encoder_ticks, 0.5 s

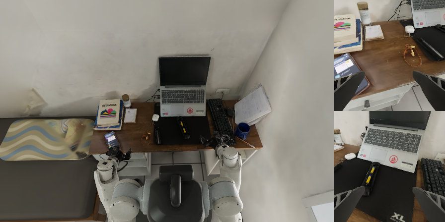R joints -109 -75 111 -130 1 46 38, 416 -239 159, 83 32 -46, 37 -93 3, 82. L joints 118 -81 -125 -133 6 50 -51, 347 309 121, 77 -21 -61, -25 -97 2, 82. Camera -123 35 1239, 56 -1 -83, -2 -100 0
812,1190,3306,568,2065,2569,2486,82,3386,1130,631,534,2117,2615,1463,82

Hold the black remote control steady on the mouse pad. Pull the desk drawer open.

929,1300,3052,643,2271,2491,2186,82,3386,1130,631,534,2117,2615,1463,82
